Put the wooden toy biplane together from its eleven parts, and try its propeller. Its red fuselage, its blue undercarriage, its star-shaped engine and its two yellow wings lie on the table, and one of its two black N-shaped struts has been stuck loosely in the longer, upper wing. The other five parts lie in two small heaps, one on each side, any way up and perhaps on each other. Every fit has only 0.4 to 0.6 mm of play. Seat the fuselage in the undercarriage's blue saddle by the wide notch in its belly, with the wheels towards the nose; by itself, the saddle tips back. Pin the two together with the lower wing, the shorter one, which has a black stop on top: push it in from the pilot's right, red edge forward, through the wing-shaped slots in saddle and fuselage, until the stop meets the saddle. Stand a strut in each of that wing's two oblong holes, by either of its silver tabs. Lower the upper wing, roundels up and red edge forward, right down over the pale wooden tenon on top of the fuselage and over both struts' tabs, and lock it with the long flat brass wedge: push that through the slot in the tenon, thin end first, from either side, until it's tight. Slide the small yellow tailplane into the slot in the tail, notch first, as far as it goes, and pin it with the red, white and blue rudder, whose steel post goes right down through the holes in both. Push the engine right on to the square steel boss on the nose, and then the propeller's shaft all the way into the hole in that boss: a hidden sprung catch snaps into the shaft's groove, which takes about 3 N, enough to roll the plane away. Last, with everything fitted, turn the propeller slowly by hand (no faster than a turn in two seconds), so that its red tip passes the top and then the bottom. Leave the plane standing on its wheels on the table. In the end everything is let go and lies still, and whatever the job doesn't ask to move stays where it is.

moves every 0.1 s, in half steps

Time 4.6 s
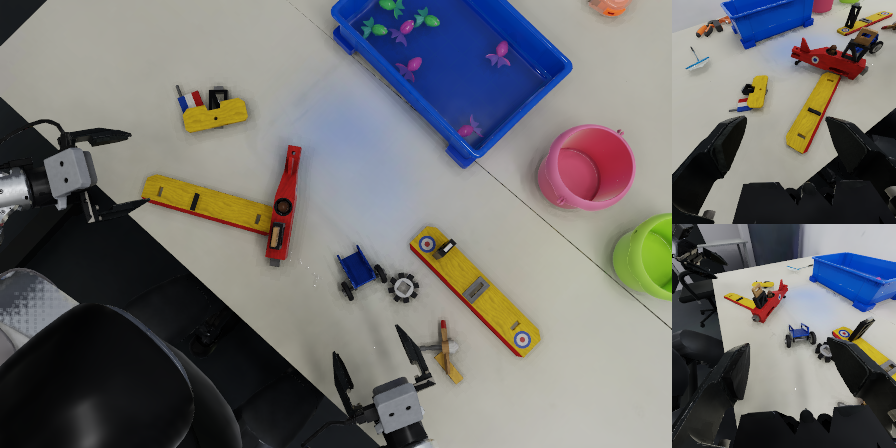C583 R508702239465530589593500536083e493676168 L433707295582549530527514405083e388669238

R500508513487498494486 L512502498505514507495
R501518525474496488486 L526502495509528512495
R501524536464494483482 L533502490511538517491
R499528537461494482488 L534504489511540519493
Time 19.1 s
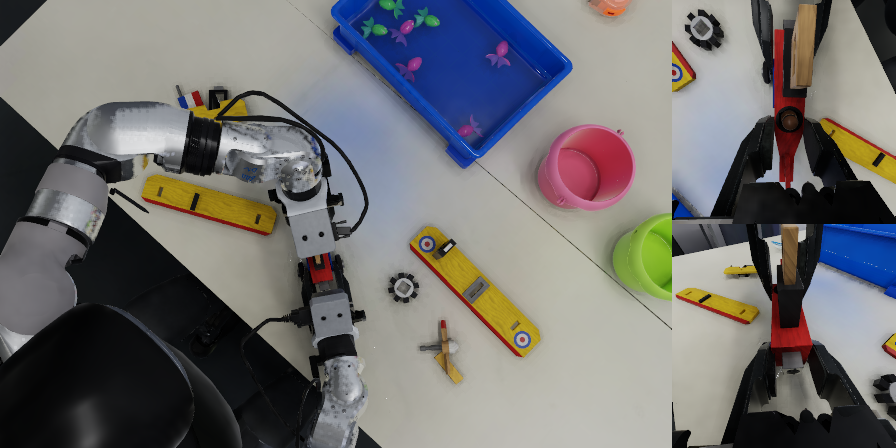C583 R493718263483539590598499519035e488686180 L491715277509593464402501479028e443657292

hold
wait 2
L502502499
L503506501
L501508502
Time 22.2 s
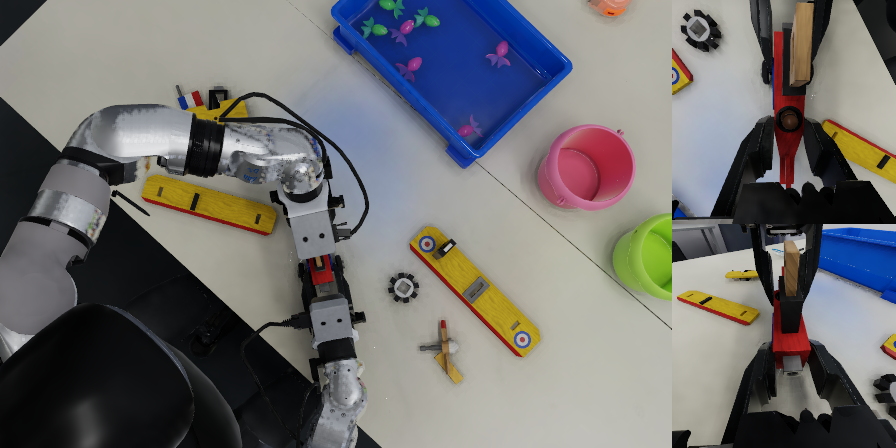C583 R493718263483534592598498519035e487686180 L491716276508593463402501480028e444658292

L498504501
L499504503
L499504503
L499504503
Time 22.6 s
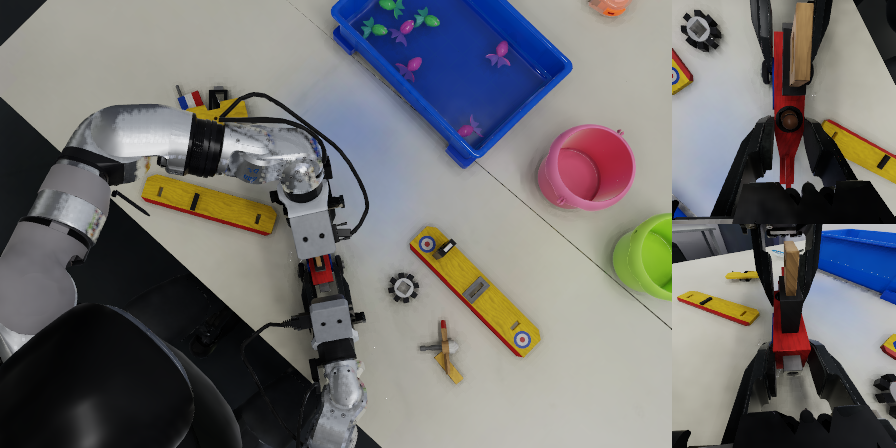C583 R493718263483534593598498519035e487686180 L491716276508593463402501480028e444658292

hold
L499504503
L498504501
hold
L498504501
L499504503
L499504503
R500500500500498500517 L500502500
R500500500500498500517 L500498500500500500490
R500500500500500500514 L500498500500500500518
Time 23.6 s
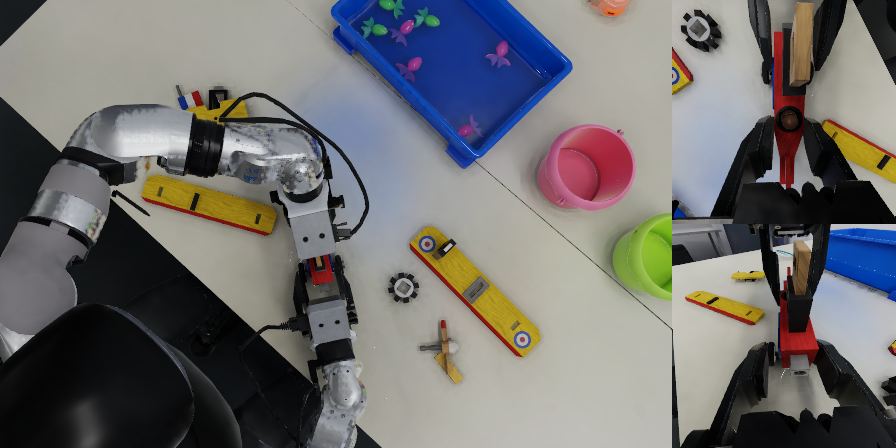C583 R492718262480534592598499522049e487686180 L491716276509593463402501480029e444658292

R509500501 L500498500500500500518
R509500501 L498498501498500501514
R505498502 L496498500
R504498500 L497498499
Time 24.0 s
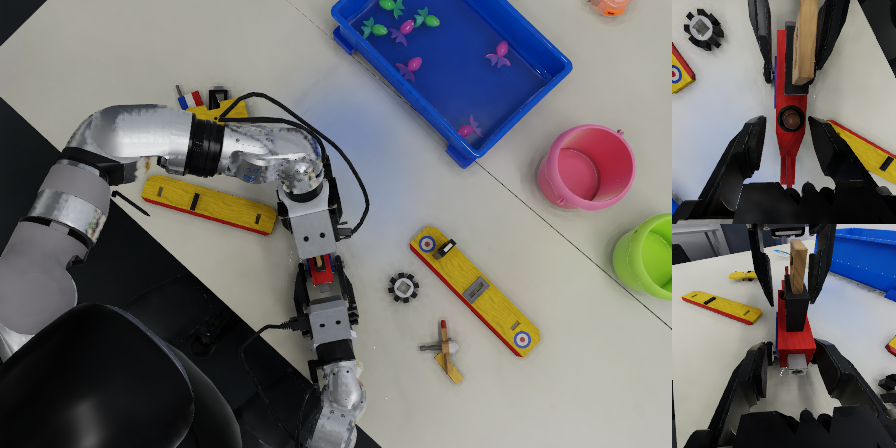C583 R492718263481534592598499520050e487686180 L491716276510592463402502479044e444658291

L497498499
hold
hold
hold
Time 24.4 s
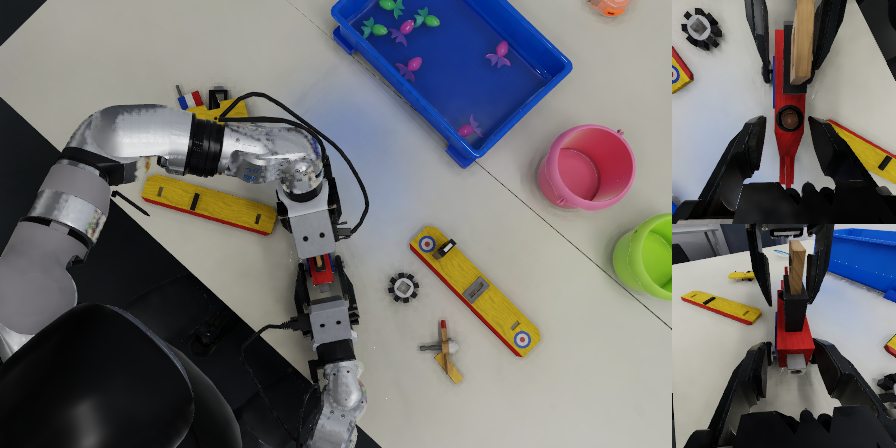C583 R493718263482534592598498520050e488686180 L491716276509592463402501479044e443657292

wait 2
R500496504489496504500 L496472512
R497490510477492506500 L493444522
R495488510467490510496 L474448522493486494500
R493490509466490511500 L455468512485474488500
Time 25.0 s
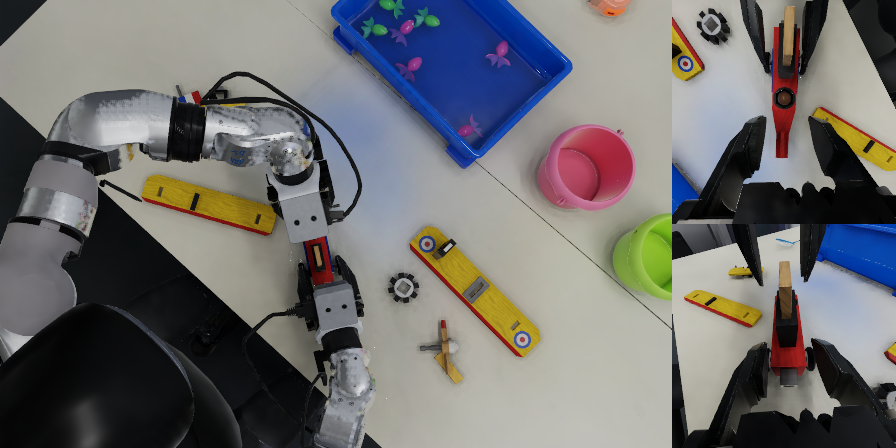C583 R493716265477544587597504524048e492686182 L487709281512592463403502474044e438654294

R492492507464492511495 L444486506481466484506
R493492505464492511500 L449488500480466482506
R493498498475494507500 L449490500480466480506
R495502493487498505500 L446492503480466480500
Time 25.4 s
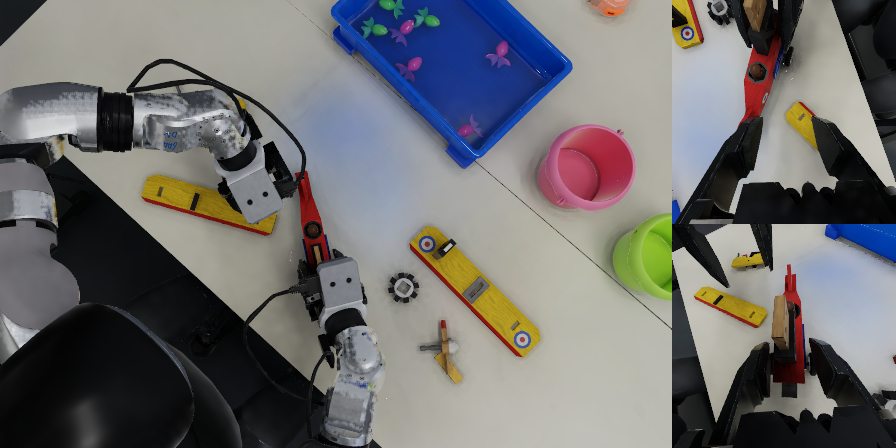C583 R492714266471557577596513527045e497686188 L475709283529586458412506452052e420652294

R500504494 L442490504479466478500
L441490507479466478500
L439490508481464477500
L438492510481464477500
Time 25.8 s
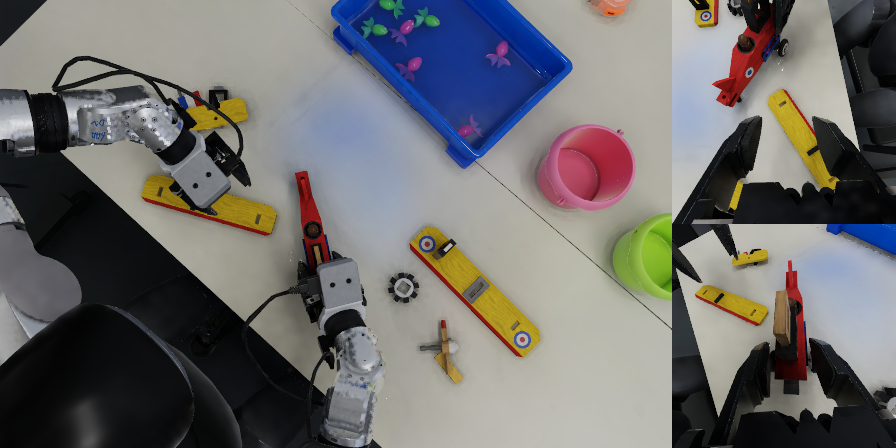C583 R492714266471558576595514527045e497686188 L462709285547577458426508433052e406647289

L463492505488476485500
L463500509488476485500
L445512514484468485500
L427526516479460484505
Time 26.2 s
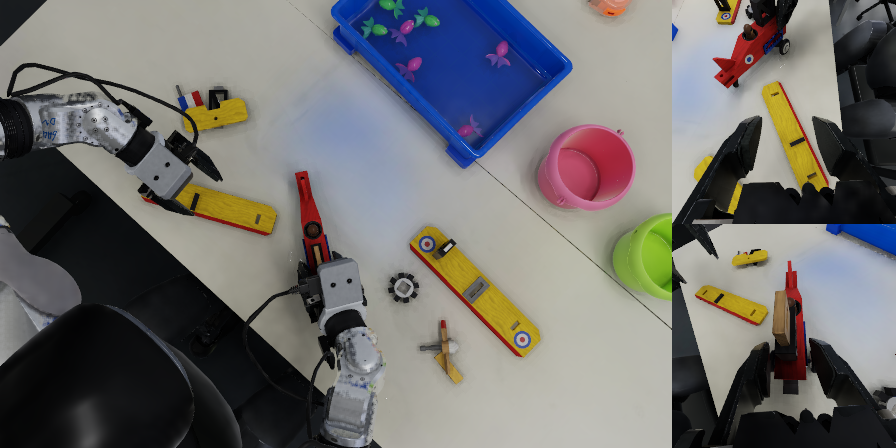C583 R492714266471557576595514527045e497686188 L453710286561568460439508421054e400645286

L430530519481460484505
L437536519484464485500
L444536516487468488500e483550477
L452534515490472491500e485548476
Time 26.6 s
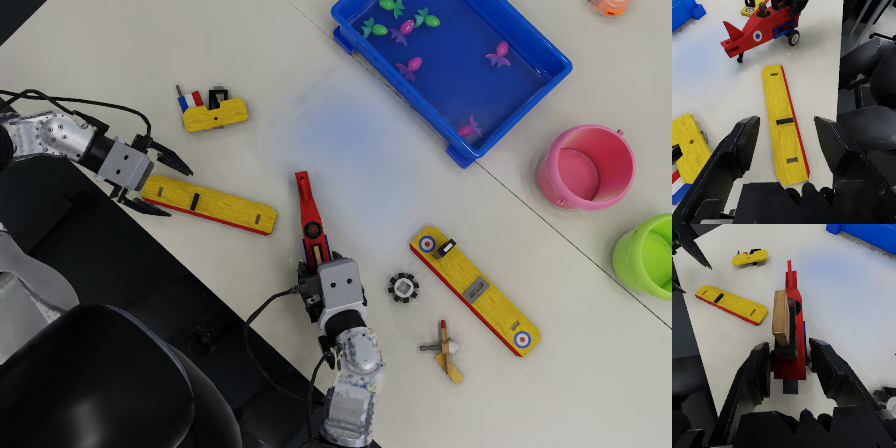C583 R492714266471558576595514527045e497686188 L444716287574558467457504410057e397652282

L468520516496480495500
L474516516497486497500
L469520507494486500500
L467522504494486500500
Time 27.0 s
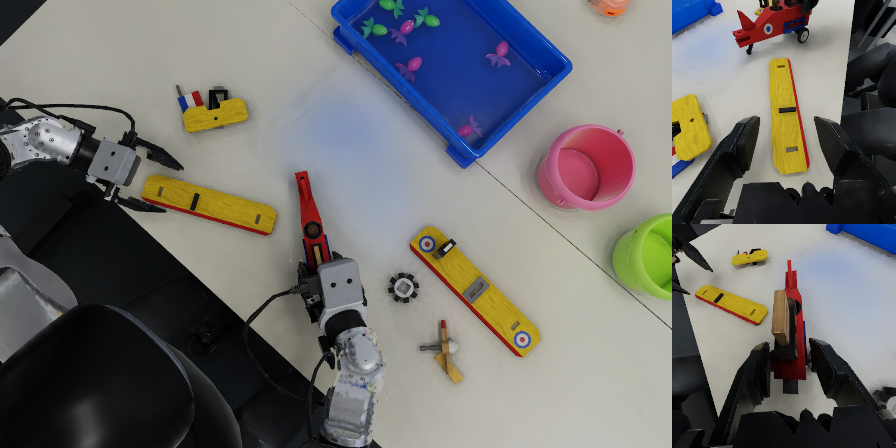C583 R492714266471558576595514526045e497686188 L441719289580554472465503406057e397657280

L470518505494488500500
L471518502494490500500
L471518502494490502500
L471518502495490504500
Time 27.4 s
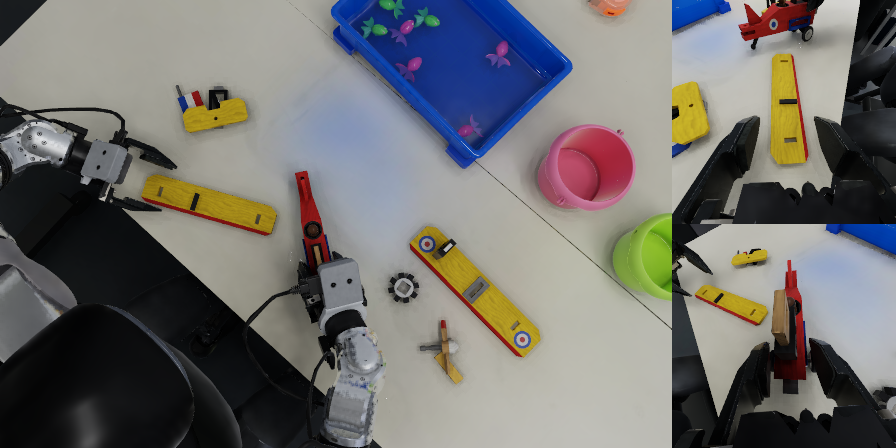C583 R492714266471558576595514526045e497686188 L439721290582551475470502405057e397661278

L473516502495490504500
L476514498495492504500
L480510497497494503500
L483508495
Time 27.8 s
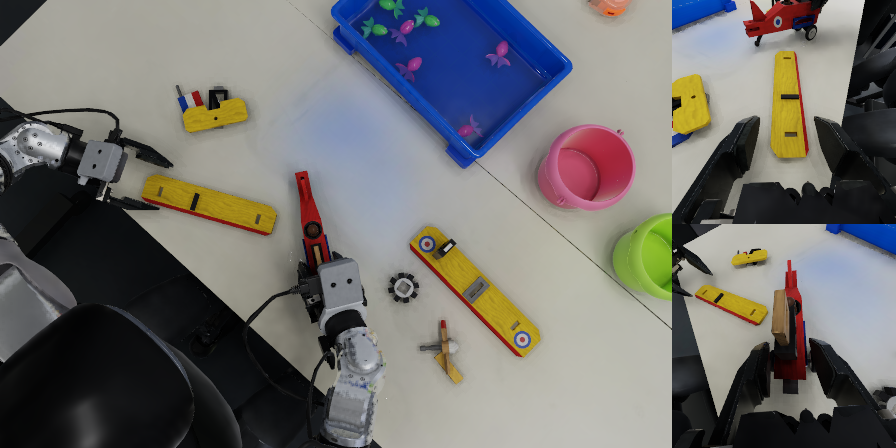C583 R492714266471558576595514526045e497686188 L438721291584550477472501404057e397663277

L483508495498498505500
L483508495498498505500
L485508495498498505500
L489508493
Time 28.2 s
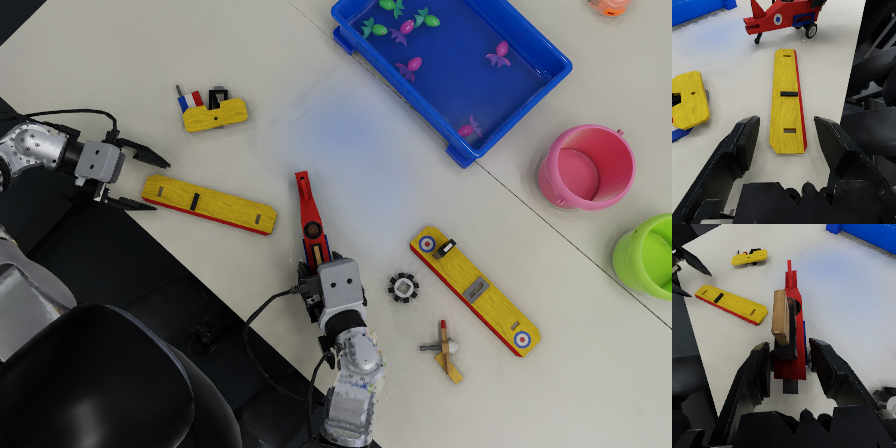C583 R492714266471558576595514526045e497686188 L436722290583550477473501404057e397663277

L492506495
L495504498
hold
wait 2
L510508498
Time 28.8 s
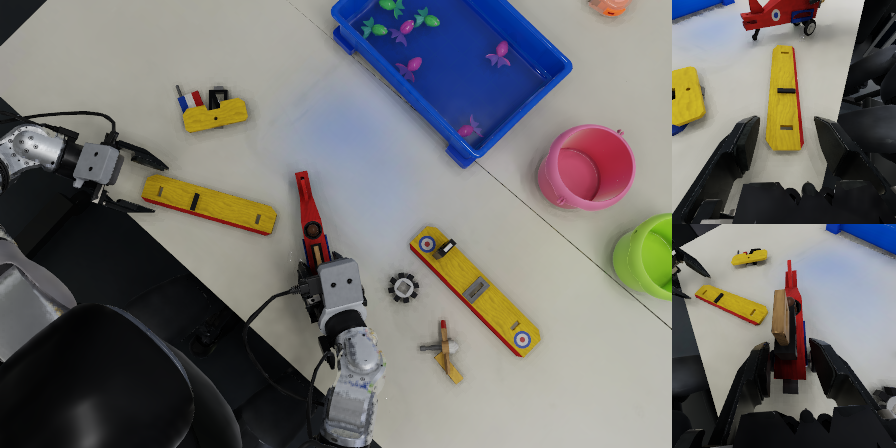C583 R492714266471558576595514526045e497686188 L436723290583551477473500404057e397664277

L520512497
L524516495
L519516493
L514512493
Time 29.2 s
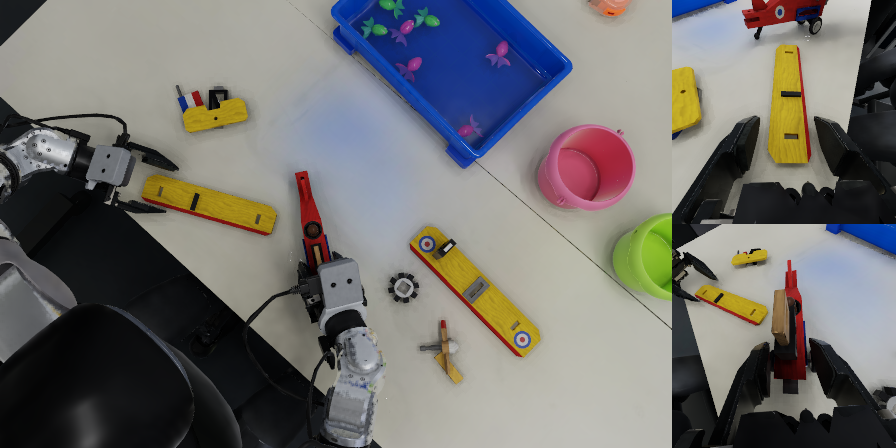C583 R492714266471558576595514526045e497686188 L439725290583551478474500403057e398665277

L513508495
L513508495
L517508494
L516510492
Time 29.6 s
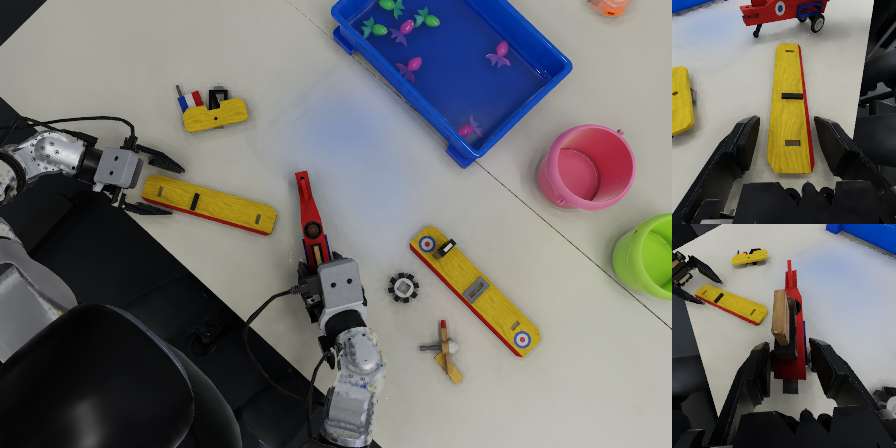C583 R492714266471558576595514526045e497686188 L441726289583551478475500403057e399666277

L512508493
L509504495500504500492
L504500499500504500492
L504500499500502500495
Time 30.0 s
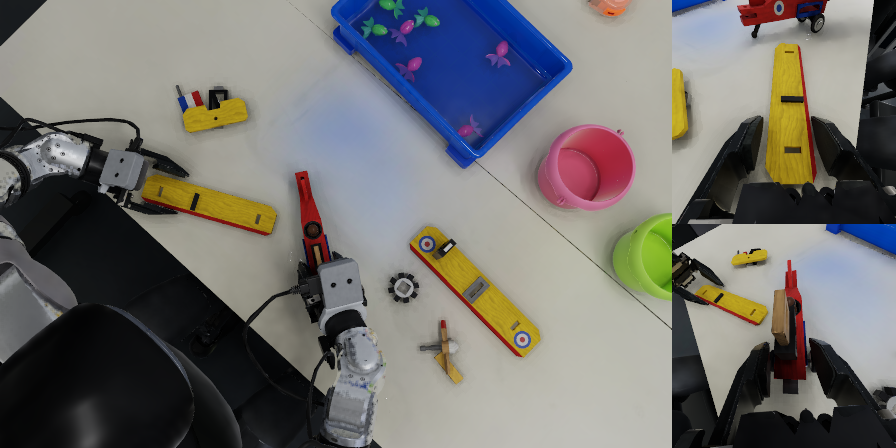C583 R492714266471558576595514526045e497686188 L443727289583551478474500403050e399667277

hold
hold
hold
L500500500500502500460
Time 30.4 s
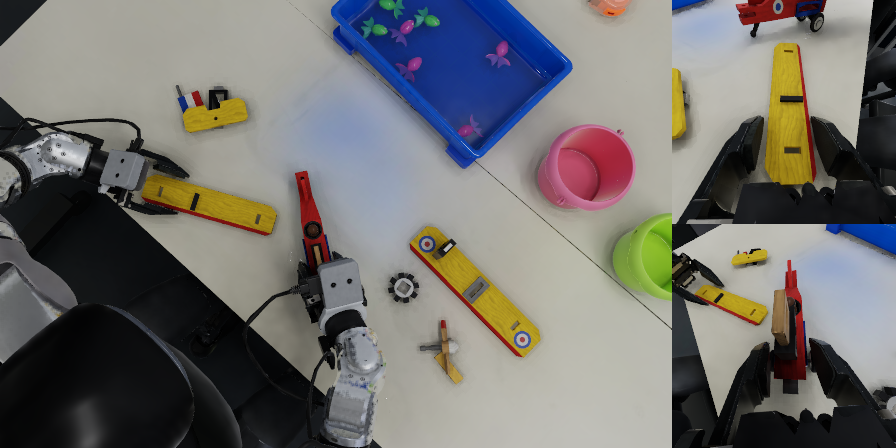C583 R492714266471558576595514526045e497686188 L443727289583551477473500404047e399667277

L500500500500500500460
L500500500500500500460
L500500500500500500460
L498500501500500500460
